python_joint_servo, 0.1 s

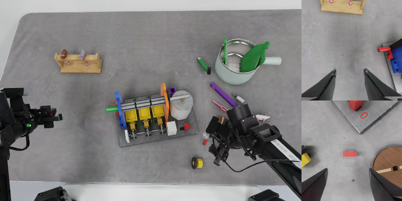R joints 20 68 39 -42 -15 -38, 212 -187 62, 17 30 -94, 87 -50 0, 52. L joints 18 55 58 -56 20 10, 255 329 218, 61 -11 -79, 0 -99 14, 33. Camera -1 2 866, 41 4 -91, 2 -100 -3
right.servo_j([0.346, 1.179, 0.682, -0.737, -0.254, -0.658])
right.gripper.move(0.052)
left.servo_j([0.322, 0.952, 1.014, -0.984, 0.346, 0.171])
left.gripper.move(0.033)

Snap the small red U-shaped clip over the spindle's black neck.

left.servo_j([0.323, 0.949, 1.009, -0.996, 0.323, 0.170])
left.gripper.move(0.034)
